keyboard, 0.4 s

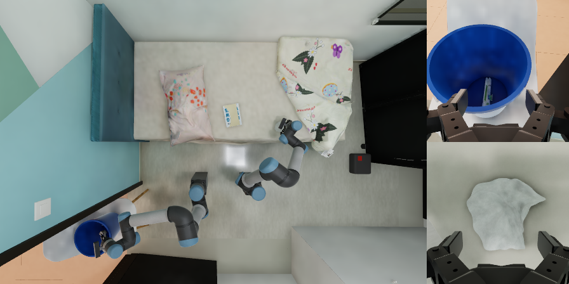R 617 1730 131, 0 100 0, 43 0 90, 85. L -781 1347 -669, -70 71 -9, -12 0 99, 68. Camera 1774, 0 100 0, 100 0 0

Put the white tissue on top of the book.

R> f15 L> x1
